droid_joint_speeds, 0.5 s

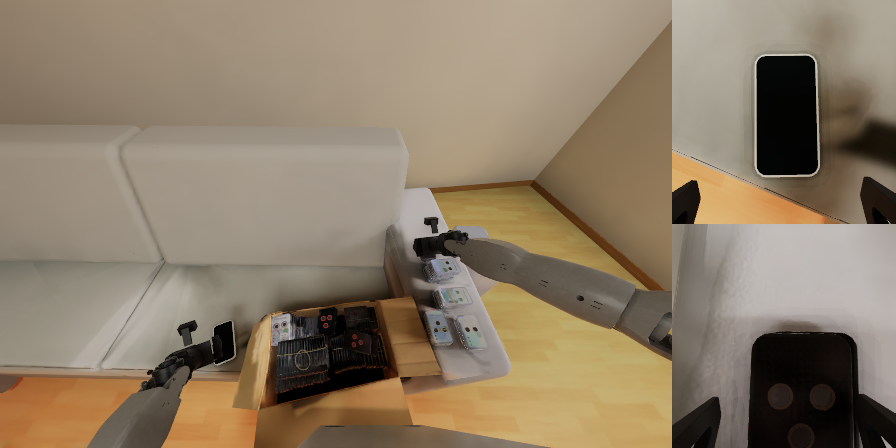R joints -51 -56 79 90 -94 -28 -30, 650 -295 272, 55 7 -83, 12 -99 0, 75. L joints -40 36 11 -106 60 36 -25, 314 498 157, 46 17 -87, 36 -93 0, 89. Torso joints -244. Base. Camera 158 59 971, 66 0 -75, 0 -100 0

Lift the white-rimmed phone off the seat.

[-0.11, -0.17, -0.13, 0.41, -0.25, -0.13, -0.32, 0.00, 0.28, -0.04, -0.32, 0.50, -0.20, -0.28, 0.17, 0.01, 0.000, 0.000, 0.000, 0.000]
